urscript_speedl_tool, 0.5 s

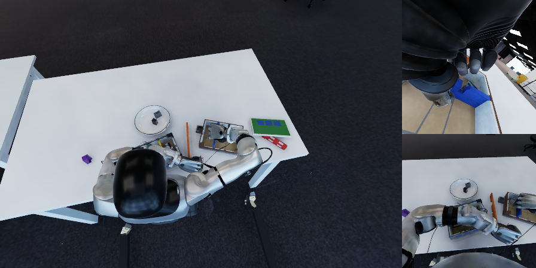R 70 796 453, 11 88 47, 98 -3 -18, 28, tips -12 -76 134, -12 -117 132, 0 -81 80, 14 -82 76, 29 -85 72. L -17 803 317, 44 70 56, 78 1 -63, 33, tips -8 70 135, -10 116 133, 0 80 80, 14 84 74, 31 84 74. Camera 831, 0 87 50, 100 0 0

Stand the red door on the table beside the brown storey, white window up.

speedl(in_tool([0.000, 0.000, 0.000, 0.00, 0.00, 0.00]), a=5) # right
rq_move(168) # right
set_thumb([0.000, 0.000, 0.000]) # right
set_index([0.000, 0.000, 0.000]) # right
set_middle([0.000, 0.000, 0.000]) # right
set_ring([0.000, 0.000, 0.000]) # right
set_little([0.000, 0.000, 0.000]) # right
speedl(in_tool([0.076, -0.025, -0.066, 0.02, 0.01, -0.14]), a=5) # left
rq_move(142) # left
set_thumb([0.000, 0.000, 0.000]) # left
set_index([0.000, 0.000, 0.000]) # left
set_middle([0.000, 0.000, 0.000]) # left
set_ring([0.000, 0.000, 0.000]) # left
set_little([0.000, 0.000, 0.000]) # left
